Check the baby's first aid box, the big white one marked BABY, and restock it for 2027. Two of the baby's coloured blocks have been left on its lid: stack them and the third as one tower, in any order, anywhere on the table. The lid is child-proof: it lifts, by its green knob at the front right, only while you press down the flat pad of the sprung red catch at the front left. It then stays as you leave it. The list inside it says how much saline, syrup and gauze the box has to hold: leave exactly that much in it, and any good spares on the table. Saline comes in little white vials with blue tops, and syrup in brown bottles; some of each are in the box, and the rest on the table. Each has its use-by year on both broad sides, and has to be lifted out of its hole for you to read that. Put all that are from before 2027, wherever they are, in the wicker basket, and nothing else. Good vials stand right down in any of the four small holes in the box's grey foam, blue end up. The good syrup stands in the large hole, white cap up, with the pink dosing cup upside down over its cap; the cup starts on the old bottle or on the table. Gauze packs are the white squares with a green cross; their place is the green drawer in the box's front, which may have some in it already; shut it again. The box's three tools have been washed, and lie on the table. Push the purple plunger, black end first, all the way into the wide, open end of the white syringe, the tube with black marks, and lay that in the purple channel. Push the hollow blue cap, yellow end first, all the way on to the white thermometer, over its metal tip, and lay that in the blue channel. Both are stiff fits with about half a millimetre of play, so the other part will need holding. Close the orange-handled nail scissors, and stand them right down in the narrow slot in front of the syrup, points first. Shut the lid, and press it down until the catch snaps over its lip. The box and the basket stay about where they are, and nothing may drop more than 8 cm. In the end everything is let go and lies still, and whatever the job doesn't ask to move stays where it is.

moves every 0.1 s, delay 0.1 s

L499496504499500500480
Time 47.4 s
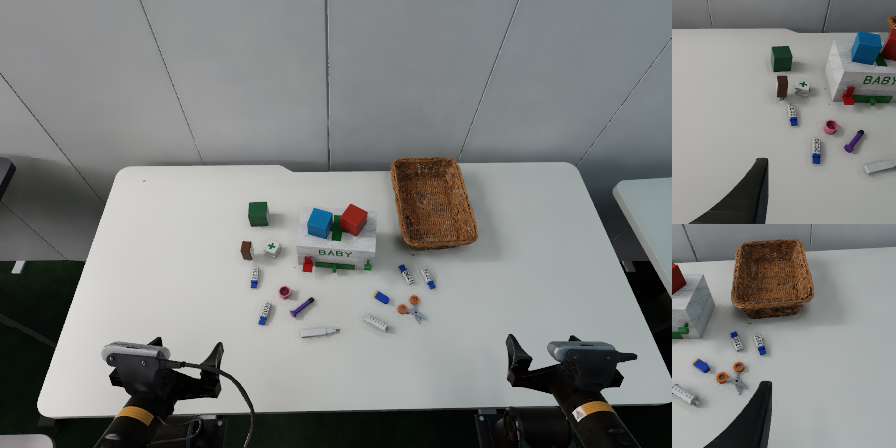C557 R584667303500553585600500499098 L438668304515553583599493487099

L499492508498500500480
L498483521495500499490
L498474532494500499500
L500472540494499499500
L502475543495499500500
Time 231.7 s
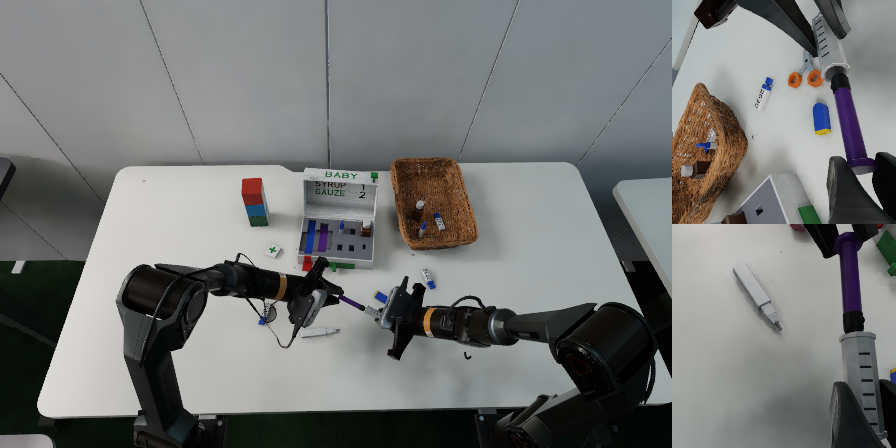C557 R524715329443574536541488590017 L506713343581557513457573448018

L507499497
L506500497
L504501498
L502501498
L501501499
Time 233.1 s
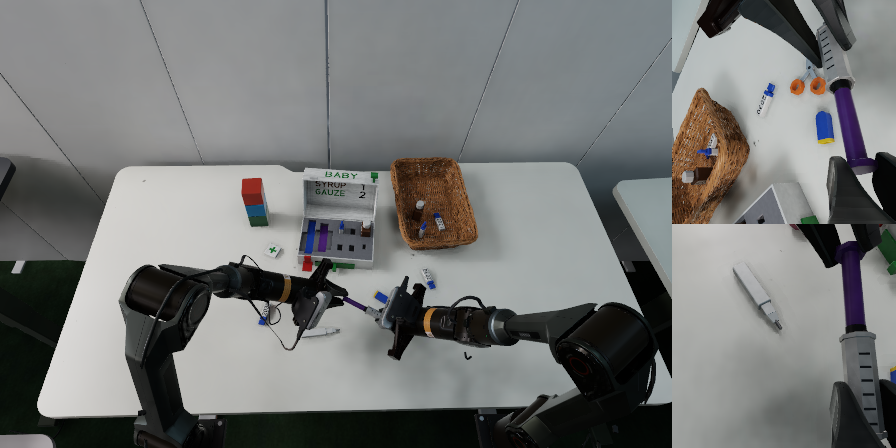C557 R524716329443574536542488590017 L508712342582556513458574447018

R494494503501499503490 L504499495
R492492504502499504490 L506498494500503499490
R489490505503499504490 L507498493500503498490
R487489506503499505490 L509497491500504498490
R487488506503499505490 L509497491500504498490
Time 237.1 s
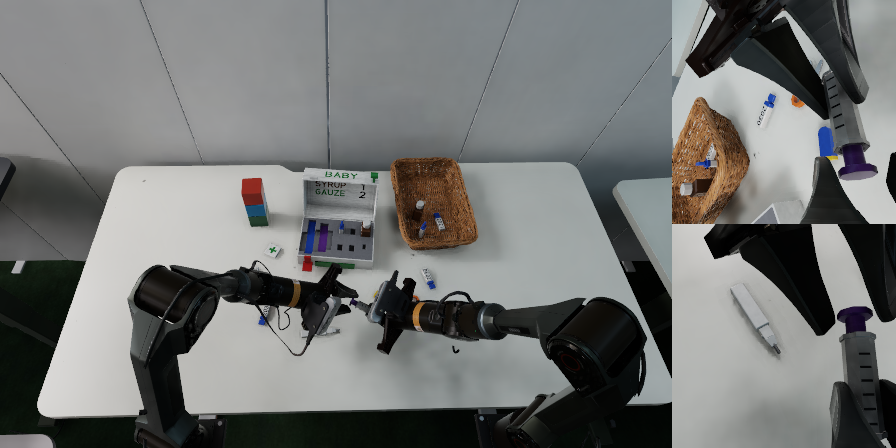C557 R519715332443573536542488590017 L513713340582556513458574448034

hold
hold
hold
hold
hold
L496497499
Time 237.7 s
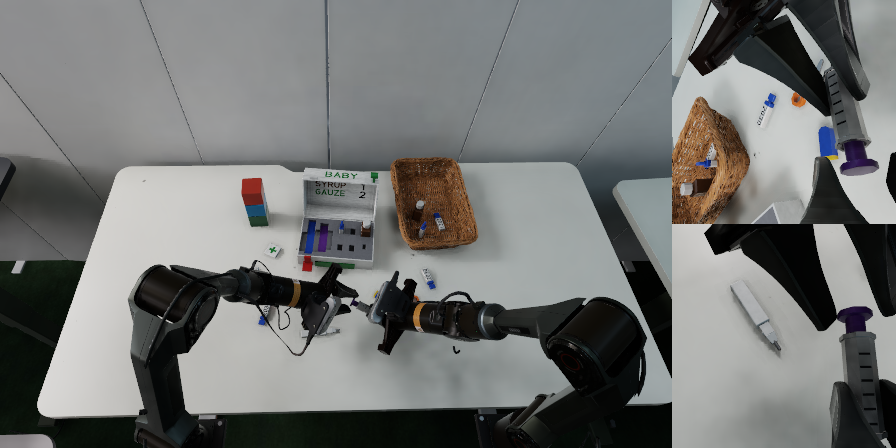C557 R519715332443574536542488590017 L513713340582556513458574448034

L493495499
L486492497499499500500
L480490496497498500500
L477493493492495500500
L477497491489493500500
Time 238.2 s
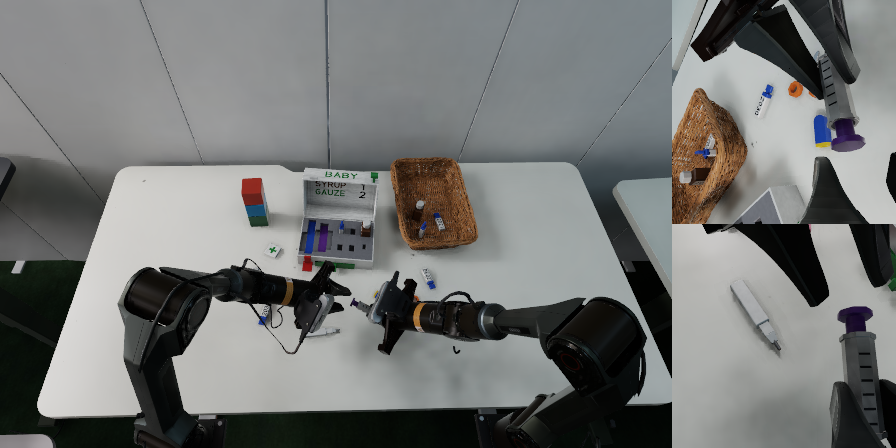C557 R519715332443574536542488590017 L507712341580558514458572444034

R496500505500501499490 L479503490485490500500
R494500510499502499490 L482508489482489499500
R489500524499507497490 L484510490482488499500
R485498537499510497490 L486511490482488499500
R487498532499509497490 L490508491486491499500
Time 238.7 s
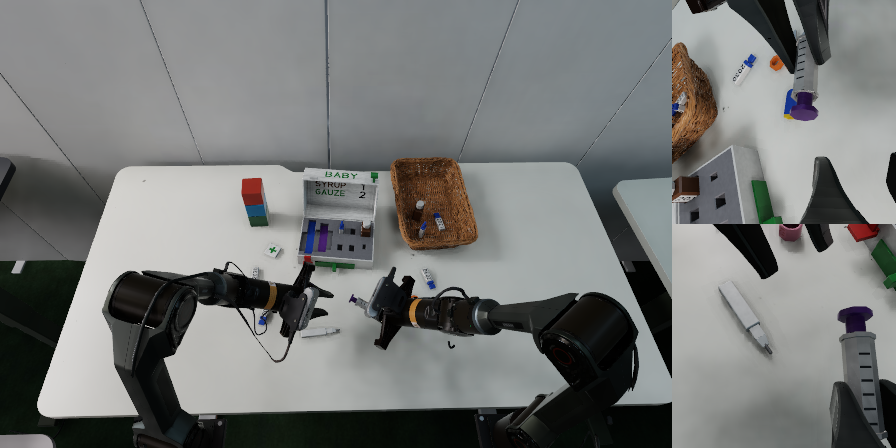C557 R517716338447576538546488588017 L498715340577562515469557424034

R486498533498511498490 L492508491487492499500
R485498536498513497490 L491509490487492499500
R482498541498514496490 L490510490486492499500
R481497542498516497490 L490511489485491499500
R481497542498518498490 L489511489485490499500
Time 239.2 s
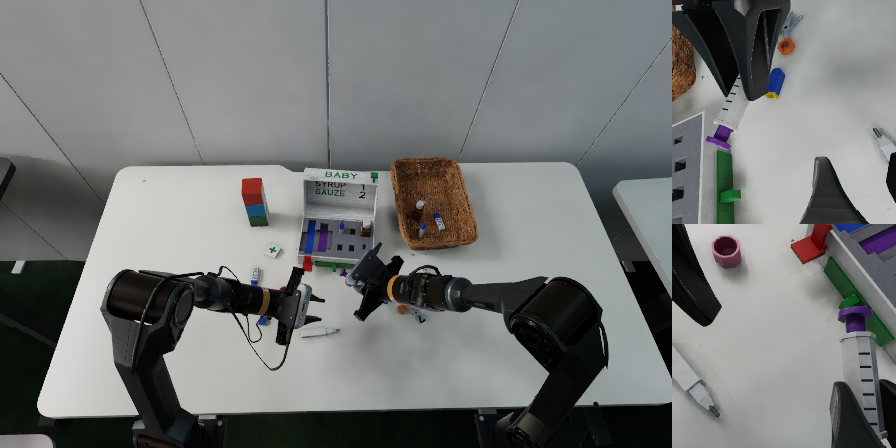C557 R511717353458579544560488579017 L494719338575565514479543412034

R484496536498517498490 L491509489486491499500
R483496536498519499490 L490509488485490499500
R482496537499520499490 L489510488484488499500
R485495529499515499490 L491509489487491500500
R485494528499517499490 L491509488485490500500
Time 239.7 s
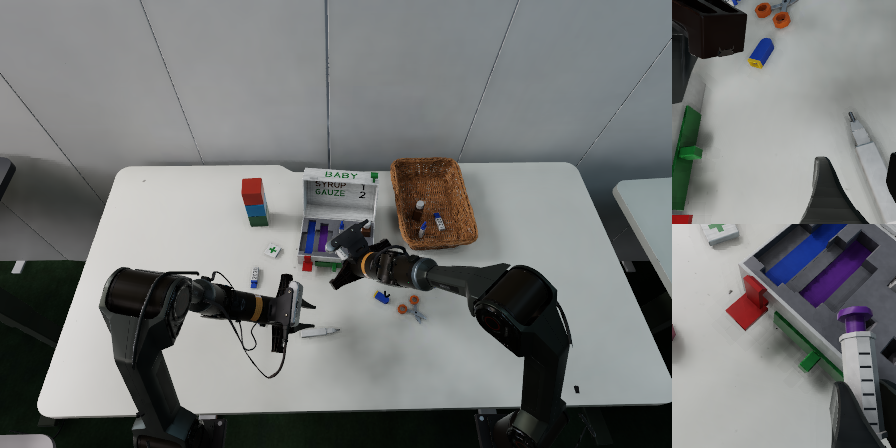C557 R504718369472582551579489561017 L489724336573567512493525403034

R483494530499519499490 L489510488483488500500
R481495531499523501490 L488512486483487500500
R481495528499525502490 L488512486484488500500
R483495523498525502490 L491509489488491500500
R484495519498525503490 L494506492491493500500
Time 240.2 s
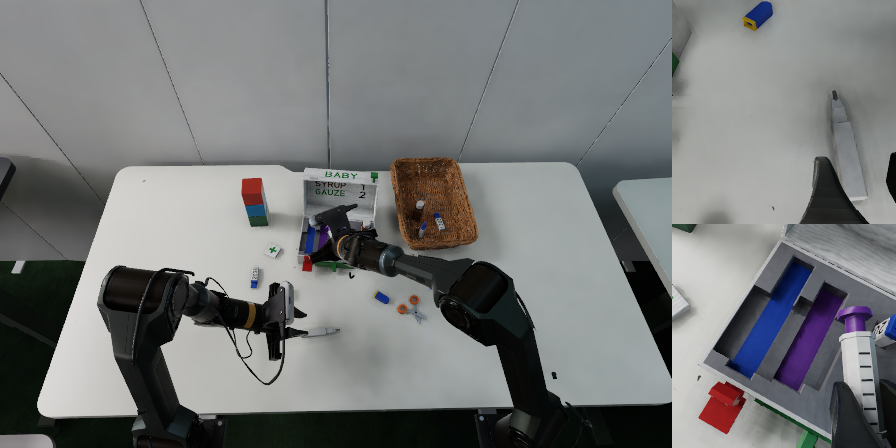C557 R497719382489582555593490535017 L484728333572569510509505401034

R490495510499517502490 L497503494495496500500
R491495507499517503490 L498502495497498500500
R489495506499519503490 L499502496
R491494504500515503490 L499502496
R491497500500514502490 L500502496
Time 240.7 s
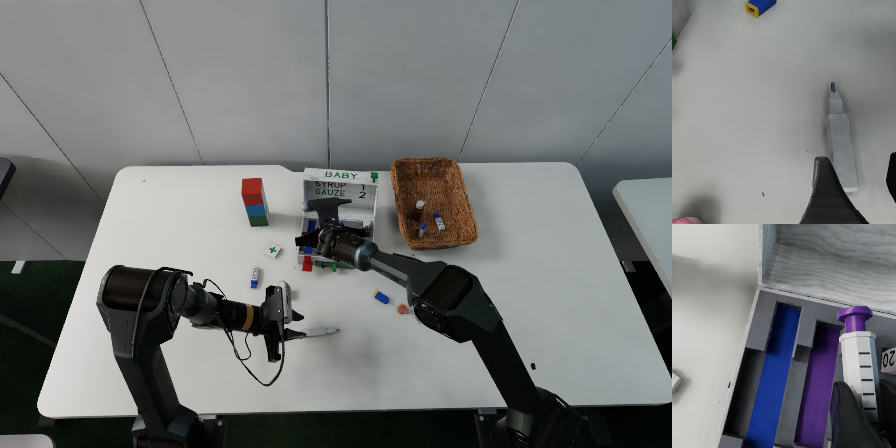C557 R493719388501583556599493510017 L483728332571570509511502401034

R492499499500514502490 L500501496
R492498499500511502490 L500501496
R494498497500508502490 L499501498
R495499497500506501490
R494499497500505501490
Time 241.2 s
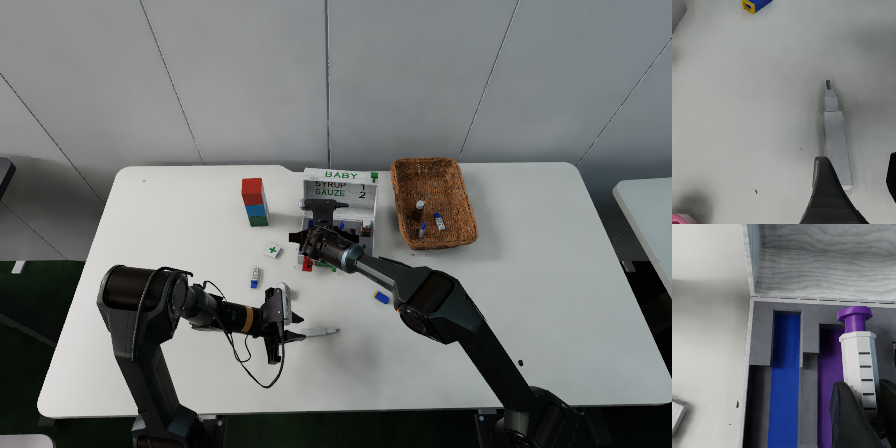C557 R491722388506583555600495496017 L483729331571570509512501401034

R494499496500503501490
R495499495
R496497497
R497495497
R497494497
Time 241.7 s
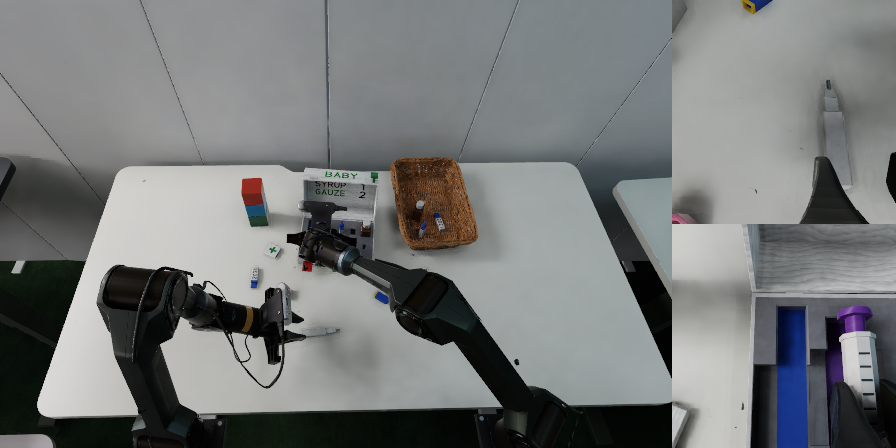C557 R490723388507583555600496494017 L483729331571570509512500401034

R497494497
R498494497
R497494498
R497494498
R498494499
R499495500
R499496501
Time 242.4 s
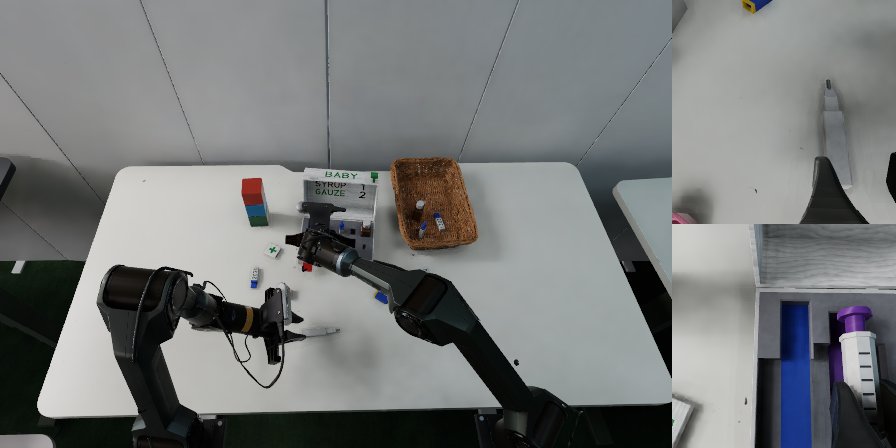C557 R490723387507583555600495494017 L483729331571570509512500401034

R500497501
R500497501
R500498501
hold
hold
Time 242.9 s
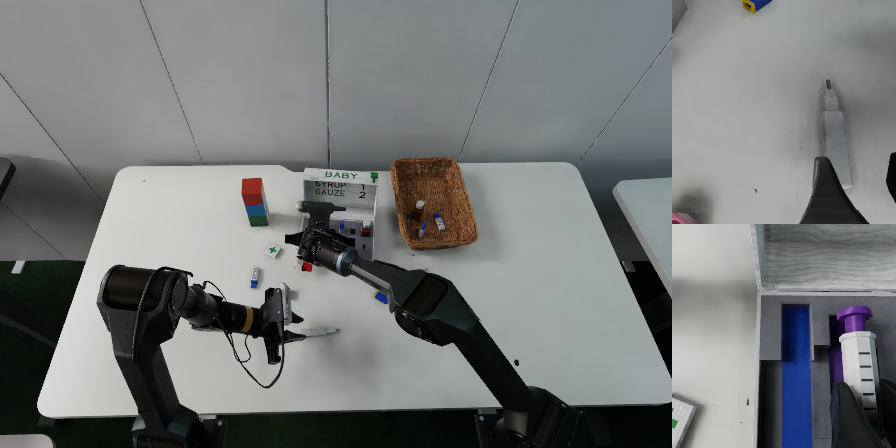C557 R489722387507583555600496494017 L483729331571570509512500401034

hold
R500501500
R500502500
hold
R501503500
R501505500
R501507500
R502510500
R502512500
R502515501501500499490
R503516502
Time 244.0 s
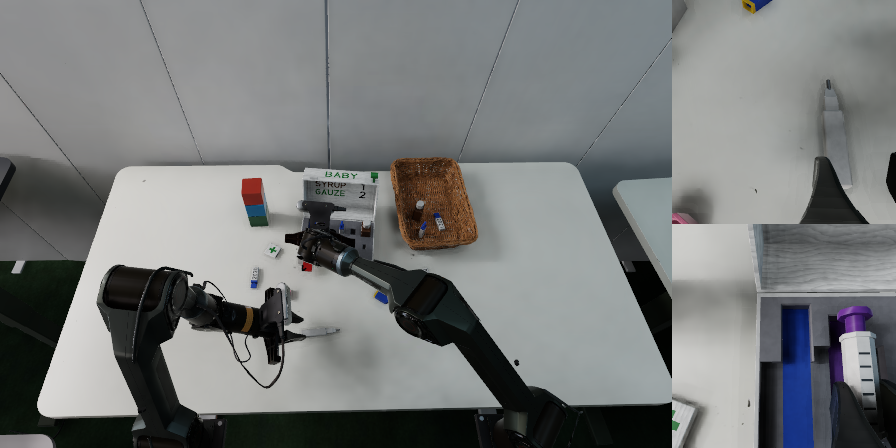C557 R489722387507583556600497492017 L483729331571570509512500401034

R503517502
R503516501
R503514500
R503512500
R503511500
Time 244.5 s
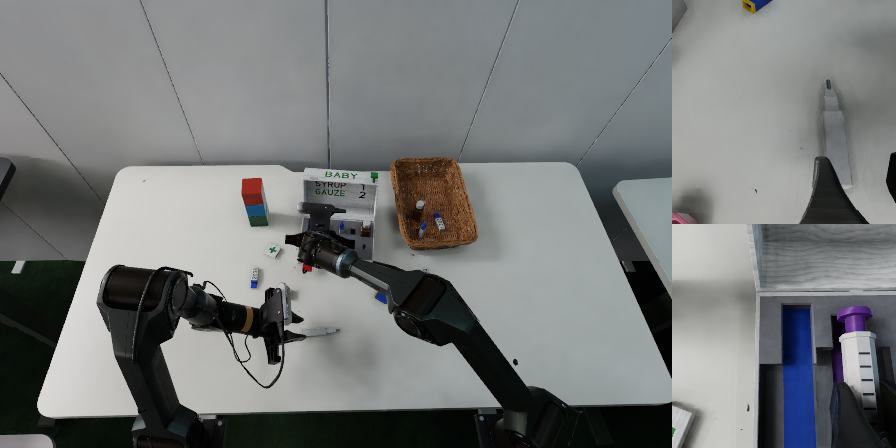C557 R489724388507582556600497492017 L483729331571570509512500401034

R503511500
R503511500
R502510500
R502506500
R501503500
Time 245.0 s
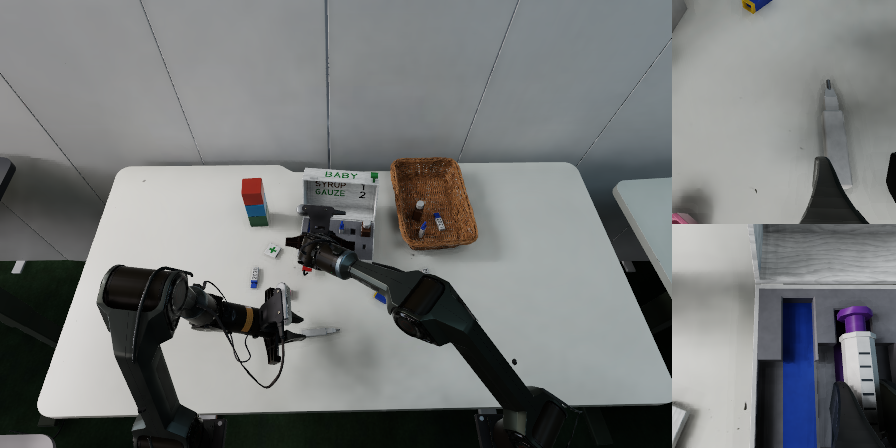C557 R490727387507583556600496494017 L483729331571570509512500401034

hold
hold
R501499500500501500514
R501499500500501500511
R500499500500501500507
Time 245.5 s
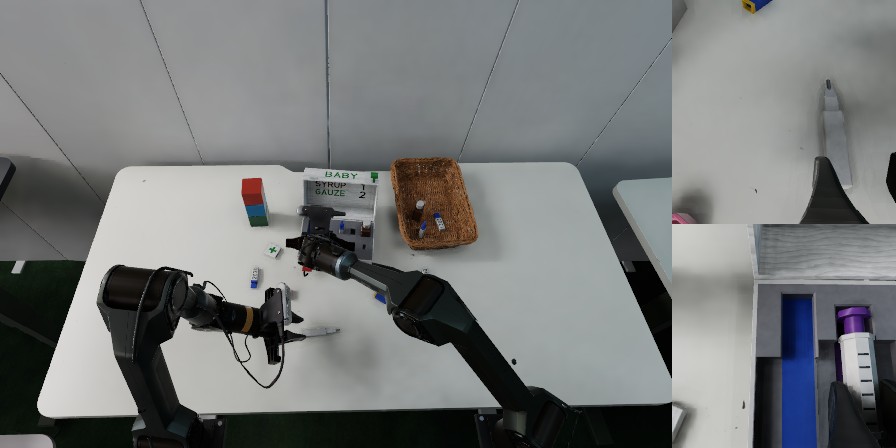C557 R490727387507583556600496493027 L483729331571570509512500401034

hold
hold
hold
hold
hold
hold
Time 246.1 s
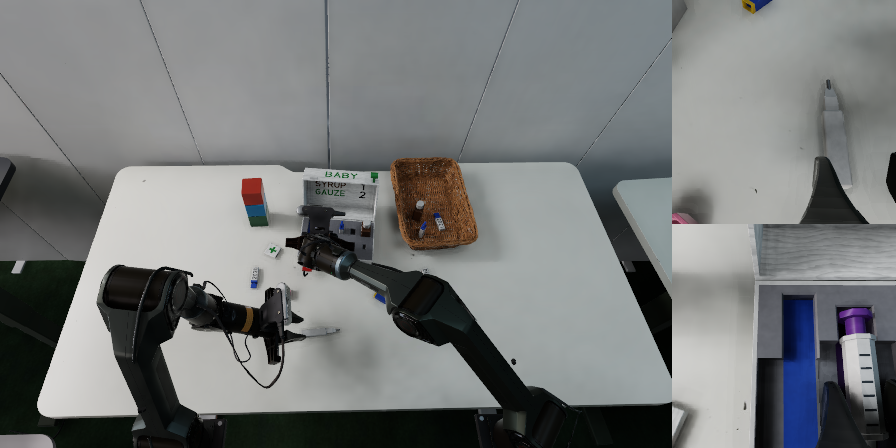C557 R489727388507583556600496493027 L483729331571570509512500401034

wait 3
R499496498
R498493497500499500500
R500484498500498500500
R502475500500497501500
R505468504501493501500
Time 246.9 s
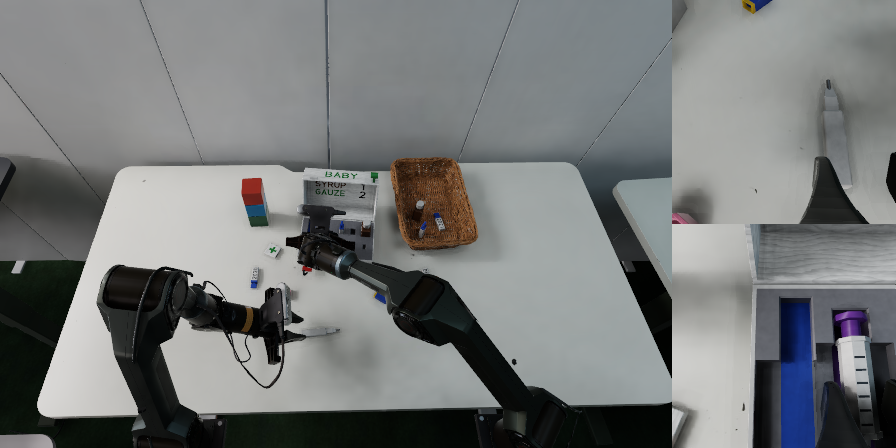C557 R489724388507582556600496494027 L483729331571570509512500401034

R508466507502489501500
R513469512504483501500
R514470516506479502500
R515470515508477502500
R515470513510477502500
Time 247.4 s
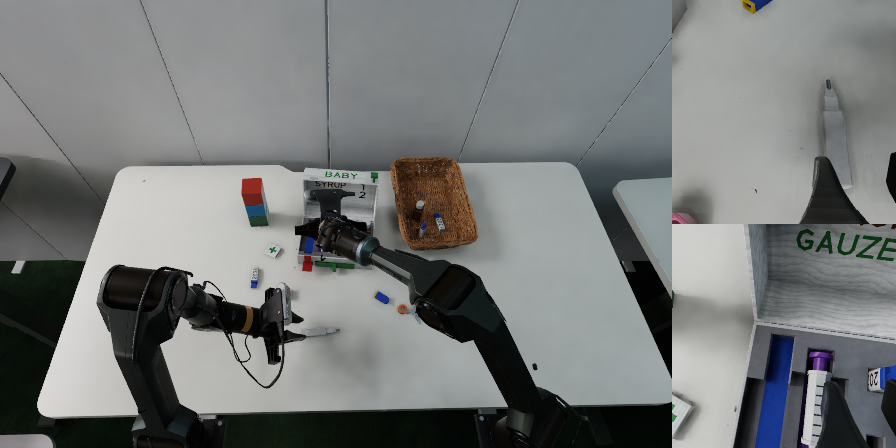C557 R496711392494580560599497513027 L483729331571570509512500401034

R515469508511476502509
R515467505512476502509
R517471500513477501500
R518475496513478501500
R519491488510479500500
